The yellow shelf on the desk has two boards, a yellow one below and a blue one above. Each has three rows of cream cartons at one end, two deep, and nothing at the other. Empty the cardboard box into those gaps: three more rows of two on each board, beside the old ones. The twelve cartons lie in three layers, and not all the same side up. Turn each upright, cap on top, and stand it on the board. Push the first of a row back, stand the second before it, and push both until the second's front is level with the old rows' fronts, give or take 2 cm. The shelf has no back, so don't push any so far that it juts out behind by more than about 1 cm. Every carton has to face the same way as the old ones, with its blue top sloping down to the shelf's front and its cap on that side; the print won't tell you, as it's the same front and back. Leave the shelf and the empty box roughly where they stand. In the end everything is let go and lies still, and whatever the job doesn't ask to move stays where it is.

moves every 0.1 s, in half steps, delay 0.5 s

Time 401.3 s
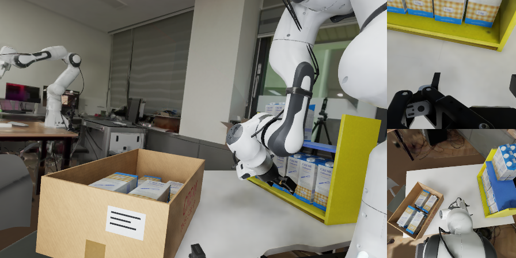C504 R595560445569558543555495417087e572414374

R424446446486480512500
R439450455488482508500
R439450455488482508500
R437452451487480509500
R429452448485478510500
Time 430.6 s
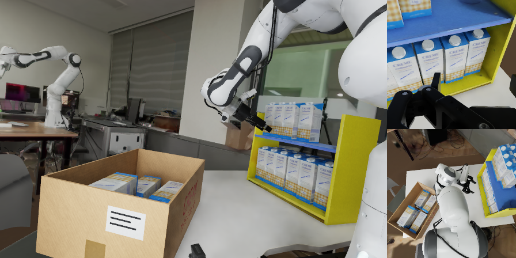C504 R585508479588547500500500400087e567422381

R422508438503526513500
R419510430503530513500
R408512421503534516500
R425508435502526511500
R424506434502526511500
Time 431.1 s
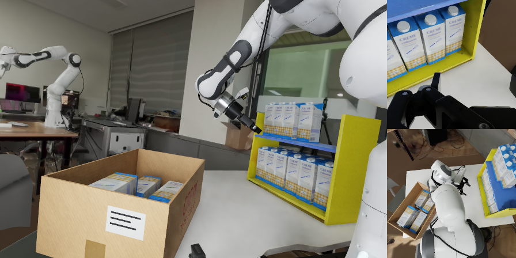C504 R574511470582556488485500401087e565423381

R420508429503530513500
R409510420505534515500
R428502432504526510500
R426500429504526510500
R422500425506528510500
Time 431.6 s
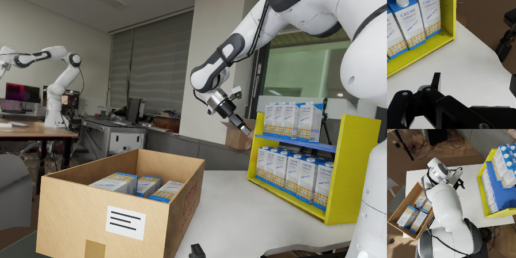C504 R562514462574564478472500404087e563423381

R411500416507532515500
R429494430506524510500
R430496428509524511500
R426500421509526511500
R417504410512530514500
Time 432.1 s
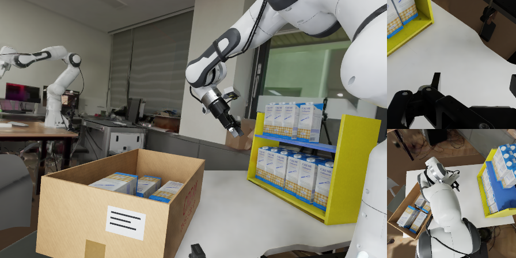C504 R550517454563571469457500410087e562423380

R438500422509524508500
R438498419509524508500
R434500414511526509500
R422504406513530512500
R442500418511524506500
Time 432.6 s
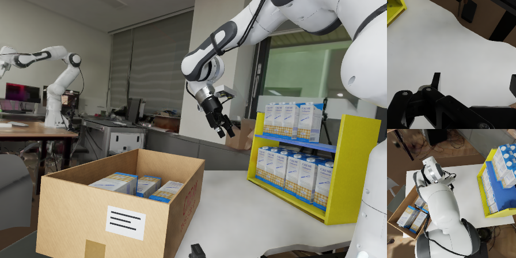C504 R537520447551578463443499418087e562422379

R442498415511524506500
R438500410514528507500
R428504404515532508500
R447500414510524505500
R447500411511524504500
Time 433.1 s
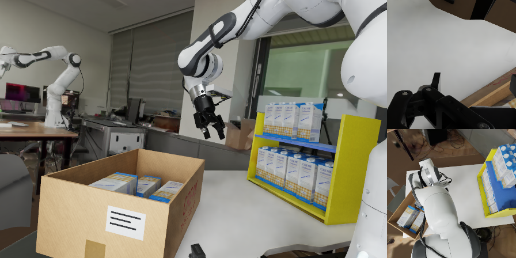C504 R525522439539584462432498427087e562418375

R443502409512528505500
R433504404515532508500
R452500414511524504500
R454500413513526502500
R447502411514528504500
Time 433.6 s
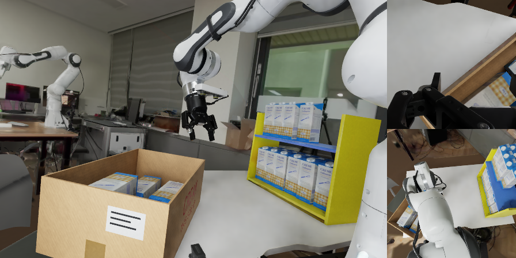C504 R512524431528589464422499437087e561413370

R436506405515532505500
R455502415511526504500
R457502413511526501500
R454504413514530501500
R443506407515532503500
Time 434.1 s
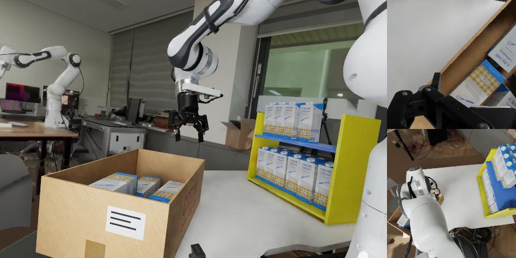C504 R501526423518593468414499449087e561409364

R459504416511526501500
R461504415513526500500
R456504416514530501500
R447508411517534501500
R465506419511526501500
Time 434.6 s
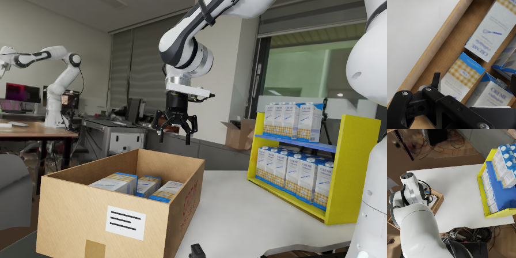C504 R488528414509596475407499462087e559407359

R463506418513526500500
R463506421514528498500
R454510416519532497500
R471506427515524495500
R468510427516526497500
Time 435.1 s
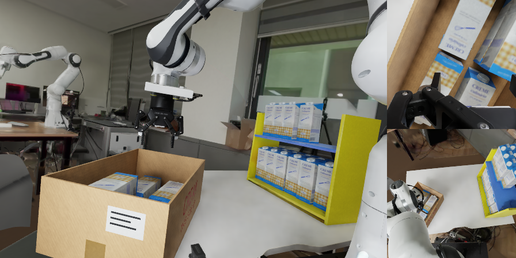C504 R475531405503599483403499477087e557405354

R465512429517528496500
R457516426520532496500
R471516435515524495500
R470534438512524495500
R473552444512524495500
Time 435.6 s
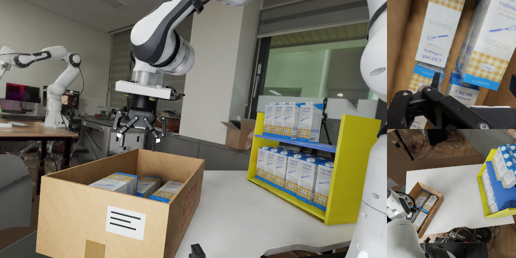C504 R463532396499600492400498491087e553405350

R467564447513526494500
R471558451509520495500
R482558460505514496500
R495554476503510497500
R504550483503508497500
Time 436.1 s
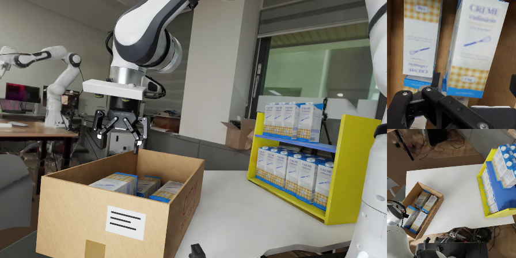C504 R454534387499600502400498506087e549406348

R507546483503508497500
R507540481502506496500
R507532478502506496500
R506528476
R506524479
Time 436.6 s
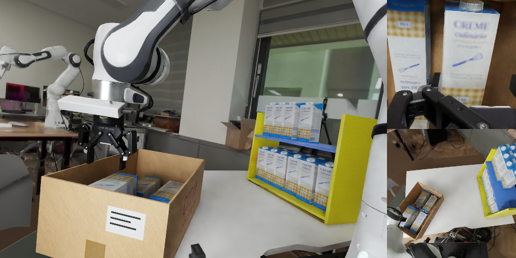C504 R449544382500600507401499514087e542410349

R506524479
R509524479
R509520479
R509514479
R507510481
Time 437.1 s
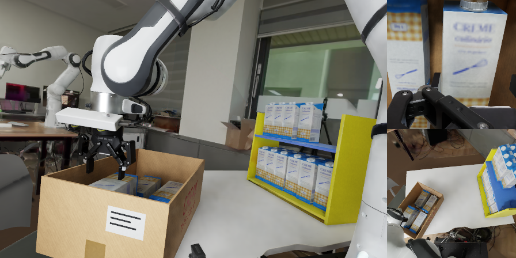C504 R449550382500600508401499515087e539413351

R507506481
R509506479
R508504482
R509504487
R512502492
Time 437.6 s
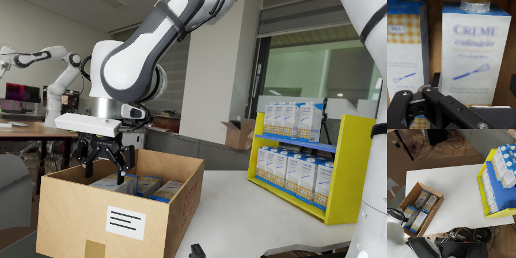C504 R449552382500600508401499516087e538414351

R511500498
R508498501
R506496500
R504494499
R503494500
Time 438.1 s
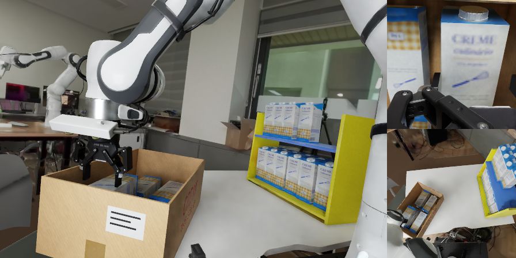C504 R449553379501600508401500517087e537414350

R503494500
R503494500
R503494500
R503496500
R503496500
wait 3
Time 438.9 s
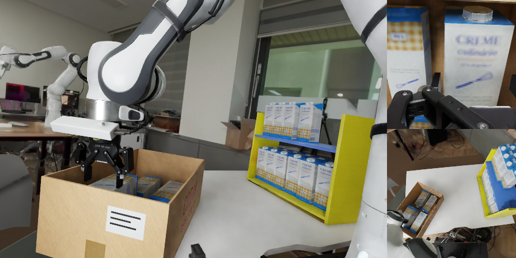C504 R450554379502600508401500517087e537414350

hold
R497506505
R491512511500502500500
R487522516
R484534519
R484550522
R481564521
R478572524
R476576524
